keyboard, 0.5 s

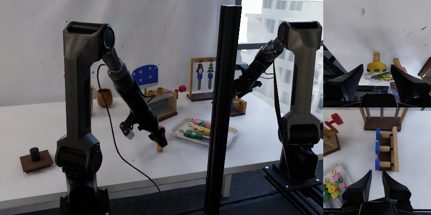R 326 419 1110, -27 85 45, 93 10 36, 26. L -9 474 831, 45 88 17, -35 0 94, 74. Camera 528, 0 40 92, 100 0 0

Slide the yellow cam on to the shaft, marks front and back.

L> x56
